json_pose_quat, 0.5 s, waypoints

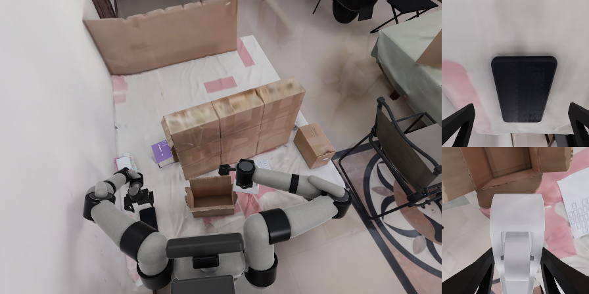R 314 -161 250, -3 0 -100, 97 -26 -3, 44. L 312 330 69, -29 -5 -96, 19 -98 -1, 89. Camera -116 -43 1228, 54 -3 -84, -9 -100 -2
{"right": {"position": [0.314, -0.161, 0.250], "rotation": [0.008, -0.793, -0.609, 0.014], "gripper": 0.044}, "left": {"position": [0.312, 0.330, 0.069], "rotation": [0.010, 0.984, 0.095, -0.147], "gripper": 0.089}}

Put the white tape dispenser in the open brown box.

{"right": {"position": [0.307, -0.029, 0.242], "rotation": [0.004, -0.706, -0.708, 0.006], "gripper": 0.000}, "left": {"position": [0.312, 0.329, 0.069], "gripper": 0.090}}
